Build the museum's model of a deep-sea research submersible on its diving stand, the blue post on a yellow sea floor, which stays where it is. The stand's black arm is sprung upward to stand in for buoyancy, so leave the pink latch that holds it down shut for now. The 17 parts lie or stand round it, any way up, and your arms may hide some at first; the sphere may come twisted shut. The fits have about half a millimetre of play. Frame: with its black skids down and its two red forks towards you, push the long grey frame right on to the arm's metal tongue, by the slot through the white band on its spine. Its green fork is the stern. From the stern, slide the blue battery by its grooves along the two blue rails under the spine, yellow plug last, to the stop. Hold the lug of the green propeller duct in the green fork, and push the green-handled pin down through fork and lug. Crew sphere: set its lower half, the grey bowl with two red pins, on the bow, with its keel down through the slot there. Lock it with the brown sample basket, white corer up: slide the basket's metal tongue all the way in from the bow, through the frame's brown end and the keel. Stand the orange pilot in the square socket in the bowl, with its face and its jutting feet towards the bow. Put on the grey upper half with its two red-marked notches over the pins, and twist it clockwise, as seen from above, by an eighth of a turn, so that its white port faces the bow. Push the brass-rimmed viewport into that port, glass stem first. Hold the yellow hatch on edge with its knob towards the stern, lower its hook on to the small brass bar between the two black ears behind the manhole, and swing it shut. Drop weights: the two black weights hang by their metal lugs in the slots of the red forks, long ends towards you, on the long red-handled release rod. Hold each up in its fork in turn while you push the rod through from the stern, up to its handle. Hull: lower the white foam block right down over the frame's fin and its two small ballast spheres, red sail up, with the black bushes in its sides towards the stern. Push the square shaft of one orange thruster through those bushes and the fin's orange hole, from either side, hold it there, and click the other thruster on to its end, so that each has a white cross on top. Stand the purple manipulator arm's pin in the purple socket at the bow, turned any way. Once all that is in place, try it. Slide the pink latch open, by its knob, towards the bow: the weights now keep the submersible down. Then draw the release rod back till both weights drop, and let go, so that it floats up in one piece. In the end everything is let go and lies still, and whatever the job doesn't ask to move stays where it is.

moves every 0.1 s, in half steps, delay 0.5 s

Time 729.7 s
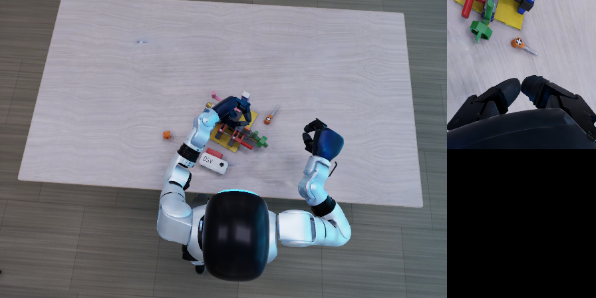C577 R566700312471582549528458586000e579692240 L520705323578544455550500586003e465697277

L500500500500500500519
L500500500500500500512
L500500500500500500509
L500500500500500500507
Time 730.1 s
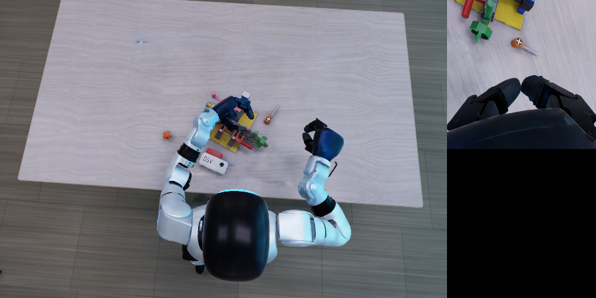C577 R566700312471582549528458586000e579692240 L520705323578544455550500586042e465697277

L500500500500500500506
L500500500500500500505
L500500500500500500505
L492490504500500500505
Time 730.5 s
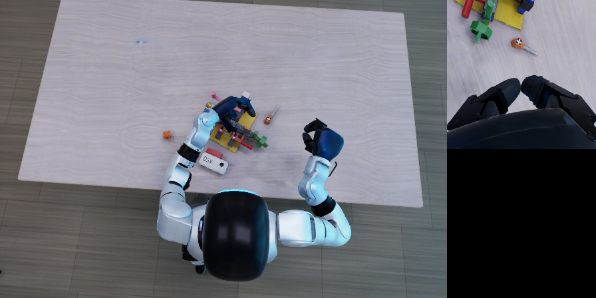C577 R566700312471582549528458586000e579692240 L520705323578544455550500586055e465697277

L486482509500500500505
L483474511500500500505
L483470511
L482470509
L480470509
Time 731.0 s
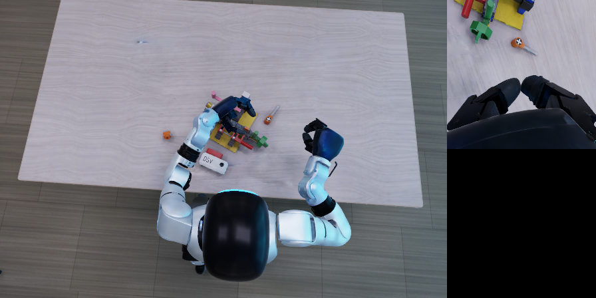C577 R566700312471582549528458586000e579692240 L520705323578544455550500586056e465697277

L488478507
L494486504
L500492502
L500494500
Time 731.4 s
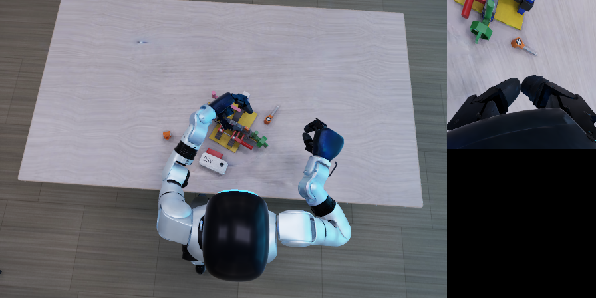C577 R566700312471582549528458586000e579692240 L517701325577545455550500587056e464695278

L500494500
L500494500
L498494502
L498494502
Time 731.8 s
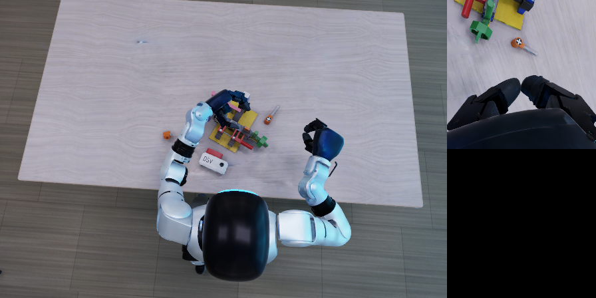C577 R566700312471582549528458586000e579692240 L515699325577545455550500587057e463694279

L500496502
L500496502
L500496502
L500496502
L500496500
L500496500
L500494502
L500496502
L500496502
L500496500
L500496500
L498496502
L500496502
L500496502
L500496500
L500496500
L498496502
R488508495508486494514 L500496502
R475514489513474489507 L500496500
R465516488521464485508 L498496502
R461512490523462485507 L498496502
R459512490525462485510 L500496502
R461512490525462483510 L500496500
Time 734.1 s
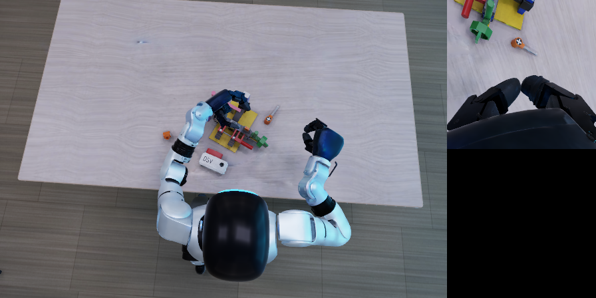C577 R566701311471582549526457587000e579692238 L515699325577544455550500587057e463694279

R459516488523462483513 L500496500
R461520486521462483512 L500496502
R461522484521462483514 L498496502
R461522482519462483512 L500496500
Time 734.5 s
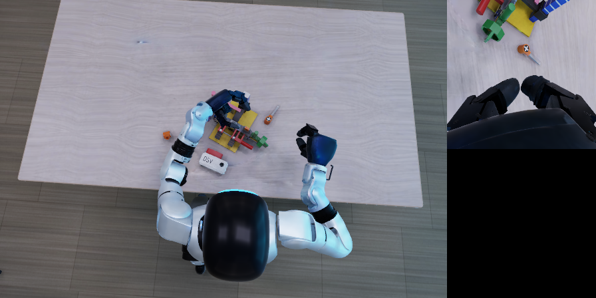C577 R560704309468579552504446584002e579690231 L515699325577544455550500587057e463694279

R463524482519462485514 L498496502
R463522484519462485512 L500496502
R463522484519462485514 L500496500
R463522484519464485512 L500496500
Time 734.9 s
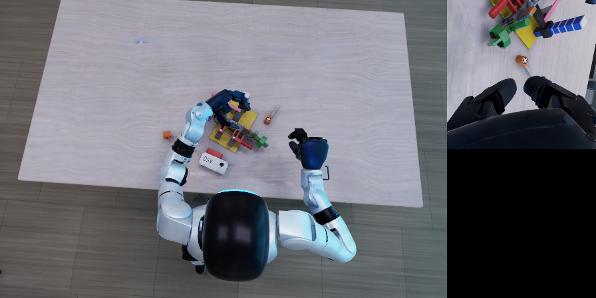C577 R554707307465575556479435573010e580688230 L515699325577544455550500587057e463694279

R465524484519464485515 L500496502
R465524482519464483512 L498496502
R465524482519464483515 L498496502
R465524482519464483512 L500496502
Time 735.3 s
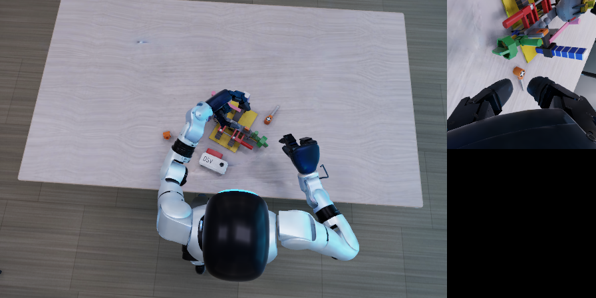C577 R548710305460572557457431558019e581688232 L515699325577544455550500587057e463694279

R467524484519464483514 L500496502
R465524484519464483512 L498496500
R465524482517464485514 L500496500
R465522482517464485512 L500496502
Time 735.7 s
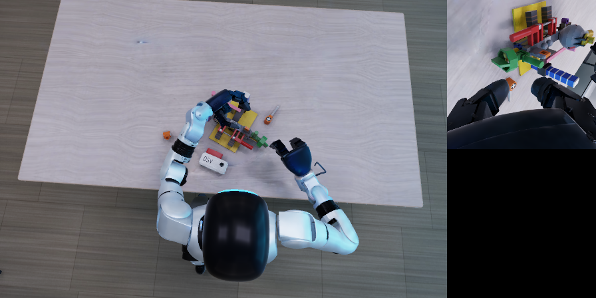C577 R542713302455569557439430537028e581689236 L515699325577544455550500587057e463694279

R465522482517464485515 L500496502
R463522484519464485512 L498496502
R463524484517464485514 L498496502
R465524484519464485512 L500496500
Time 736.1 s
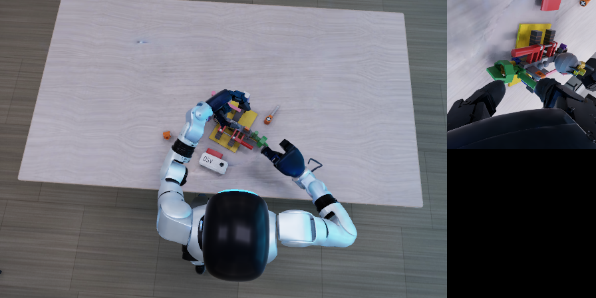C577 R536717300450567555426435513036e580690240 L515699325577544455550500587057e463694279

R465522482517464485514
R465522482517466485512 L500496502
R463520484517466485513 L500496502
R463522484519464485511 L500496500
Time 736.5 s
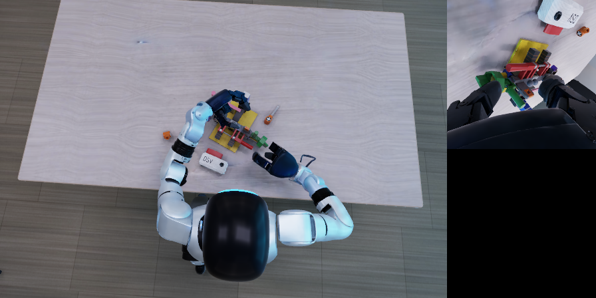C577 R530720298446566551419443488045e579691246 L515699325577544455550500587057e463694279

R463520486519464485509 L500496500
R463520484519464483507e491492545 L500496502
R463520484519464483506e491488547 L500496502
R465522482519464485506 L500496502
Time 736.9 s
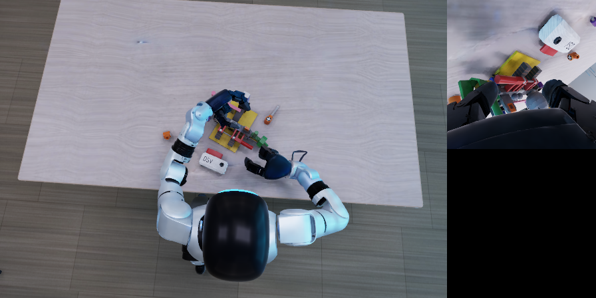C577 R524724295442566547419455464054e577693251 L515699325578544455550500587057e463694279

R465524480517466485506 L500496500
R463520482517466485505 L500496502
R465518486519466485505
R463520486519466485505
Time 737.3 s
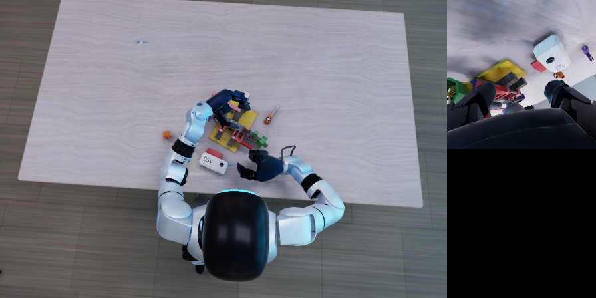C577 R518727293439567543425470440057e575693258 L515699325578544455550500587057e463694279

R465522484517464483505
R471522484515466483505
R483516489511478489505
R486514495506490494505
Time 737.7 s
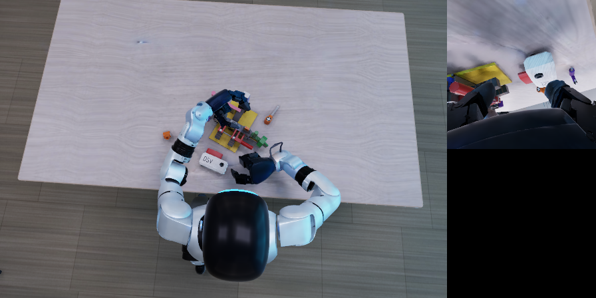C577 R512730291438568538438486423058e572691265 L515699326578544455550500587057e463694279

R486510499502496498505
R480508505502496500500
R484508507504498500500e477490523
R482506507504498500500e475486525
